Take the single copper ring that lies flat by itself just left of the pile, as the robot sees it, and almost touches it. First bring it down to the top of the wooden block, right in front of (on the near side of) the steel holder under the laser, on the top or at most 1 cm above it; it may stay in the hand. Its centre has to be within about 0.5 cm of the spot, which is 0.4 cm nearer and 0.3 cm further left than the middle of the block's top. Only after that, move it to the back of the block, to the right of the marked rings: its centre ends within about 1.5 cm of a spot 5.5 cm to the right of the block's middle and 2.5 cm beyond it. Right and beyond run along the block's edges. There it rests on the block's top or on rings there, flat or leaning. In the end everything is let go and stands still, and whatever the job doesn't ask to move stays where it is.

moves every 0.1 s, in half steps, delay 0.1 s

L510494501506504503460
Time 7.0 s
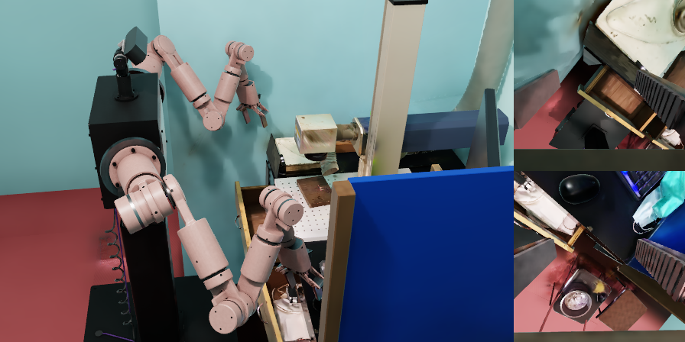C534 R529785521529596502572479433082e486755486 L497785742526596503572483433081e460753701

L522484501510508503460
L536476501518514502460
L548472501524518503475e509482477
L557472496530522502490e502484472
L564470491532524500500
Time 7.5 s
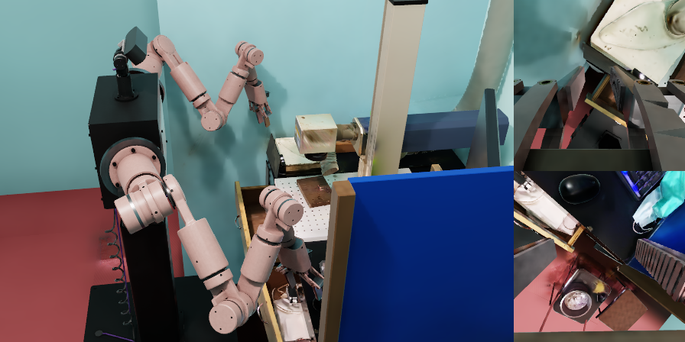C534 R529785521529596502572479433082e486755486 L505781742523596516564497423030e461752699

L567478485533524496500
L567484481532524490500
L564494473528524486500
L565500465528522484500e464544511
L559512450523524481500e454556524
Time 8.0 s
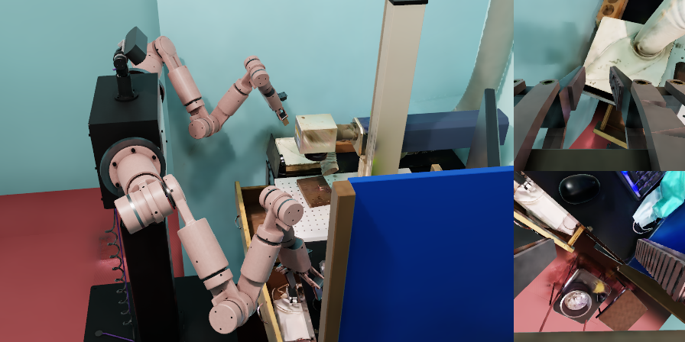C534 R529785521529596502572479433082e486755486 L524777737537585538546519413029e455756695

L558522443521528477500
L549534426514528474500
L538544414506528473500e424560538
L519554408499528478500e430556555
L507558404496530483500
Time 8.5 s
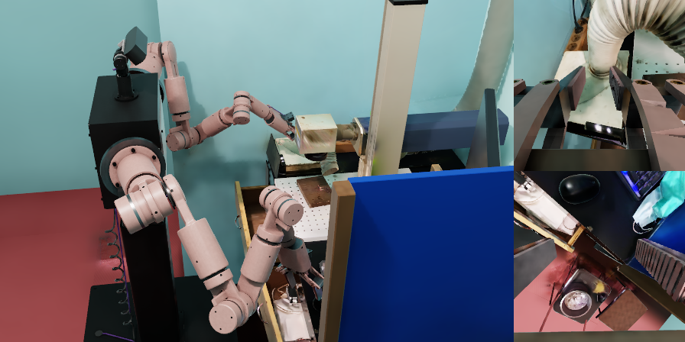C534 R529785521529596502572479433082e486755486 L538785718565567535528522407029e438771701

L496554398492530487500
L483556401489528490500
L471554405488526496500e452520542
L464548406486524498500e464516541
L463540416488522500500
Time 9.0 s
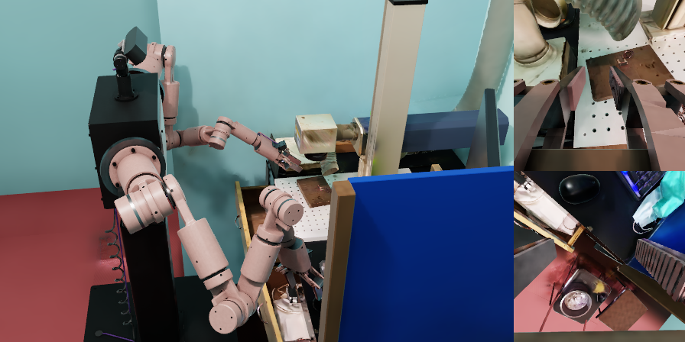C534 R529785521529596502572479433082e486755486 L535800690578562509503511401029e421779710

L461534428489520505500
L471522446492514503500
L479514461492510503500
L487508474494506503500
L494502487
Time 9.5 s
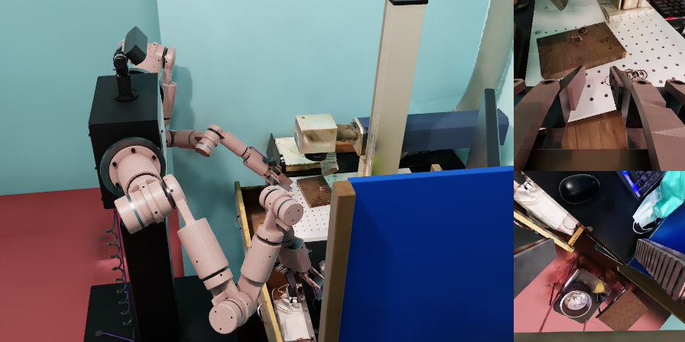C534 R529785521529596502572479433082e486755486 L526808674576565492488502401029e414781713

L499498496
L502496500e509500511
L506494503e511500512
L506492503
L504492501
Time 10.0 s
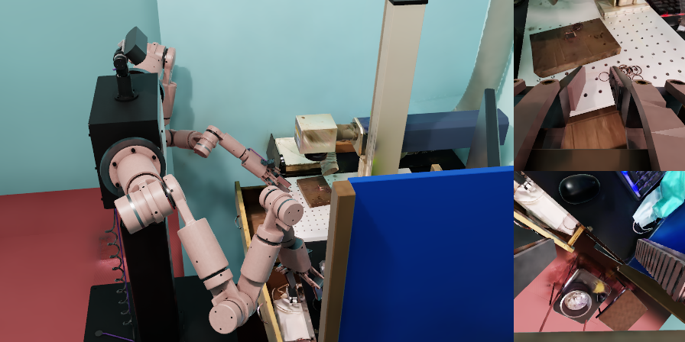C534 R529785521529596502572479433082e486755486 L525809672576565491487501401029e414781714

L506494503
L504496503
hold
hold
hold
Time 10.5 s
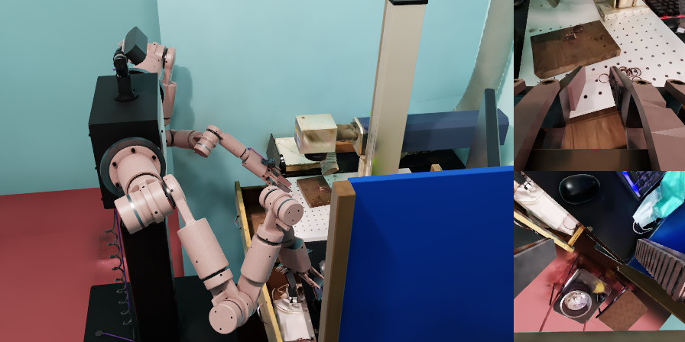C534 R529785521529596502572479433082e486755486 L525808672576564491487501401029e414781714

hold
L515504506
L531508512
L532520515
L527534512
L513532508
L503526505
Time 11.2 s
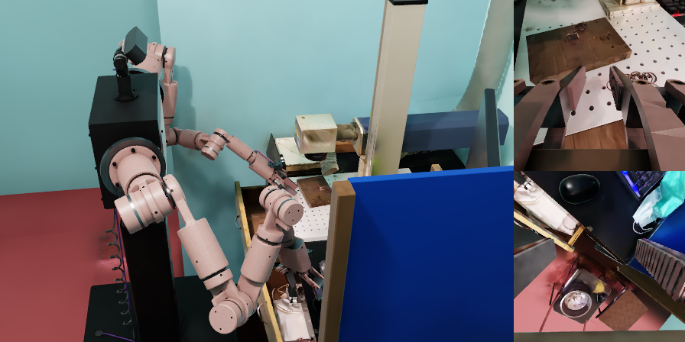C534 R529785521529596502572479433082e486755486 L531813674576564491487501401029e417781717

L500518502
L500512502
L500506500
hold
hold
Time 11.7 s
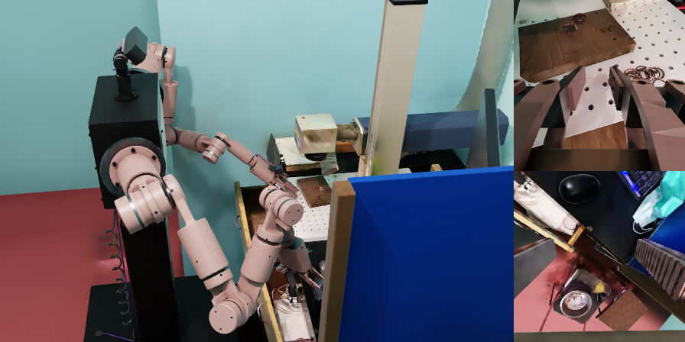C534 R529785521529596502572479433082e486755486 L532816674576565490487501401029e417781718

hold
L500502500
L500504500
L500506500
L500506500
L500504500
L500504500
L500506500
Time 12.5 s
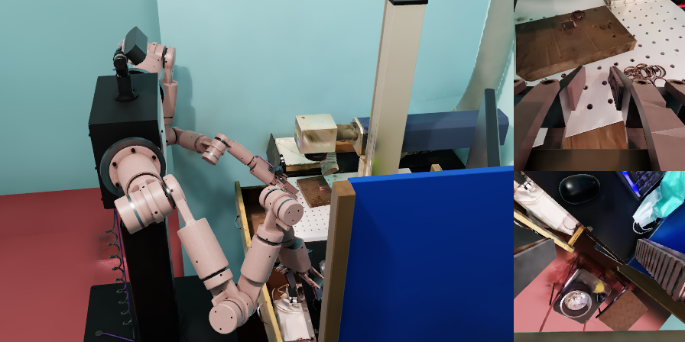C534 R529785521529596502572479433082e486755486 L532817674576565490487501401029e417781718

L500506500
L500506502
L500506502
L500500500
L500500500
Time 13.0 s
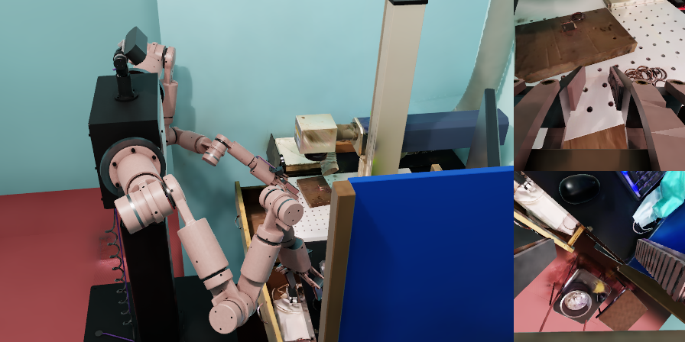C534 R529785521529596502572479433082e486755486 L532817674577564490487500401029e417781718

L500500500
L500498500
L498498500
hold
L499500506
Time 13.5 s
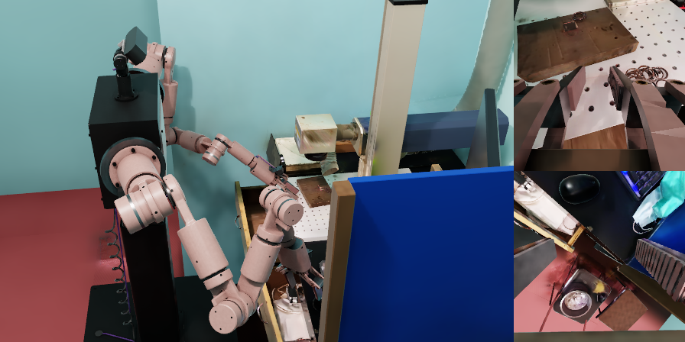C534 R529785521529596502572479433082e486755486 L532817674576564491487501401029e417781718

L498500512
L498502516
L498500518
L498500516
L498502514
